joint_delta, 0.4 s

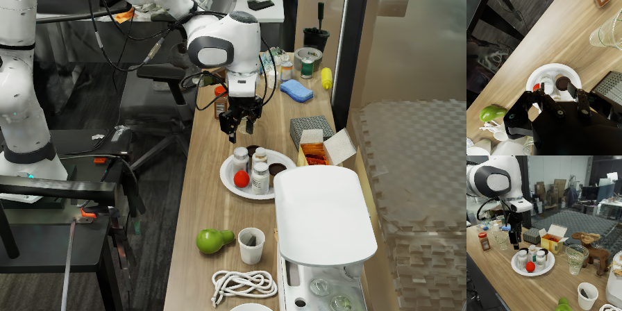R joints 18 16 -11 -123 2 137 49, 563 68 116, -1 -1 -100, 71 71 -1, 56. Camera 582 -1122 973, -3 79 -61, 100 4 0

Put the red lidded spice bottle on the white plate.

R601454549497484464658514
